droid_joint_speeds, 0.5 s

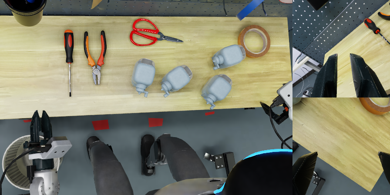R joints -7 -49 -3 23 2 8 45, 242 -326 84, 52 18 -83, 62 -75 23, 82. L joints 6 27 25 53 31 -69 15, 176 324 110, 99 10 -10, 1 -74 -67, 16. Camera 148 202 876, 10 -18 -98, 0 -98 18

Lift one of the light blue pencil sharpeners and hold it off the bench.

[-0.11, -0.20, 0.26, -0.41, -0.19, 0.16, 0.21, 0.00, 0.05, 0.14, -0.21, -0.22, 1.37, 0.02, 1.34, 0.81]
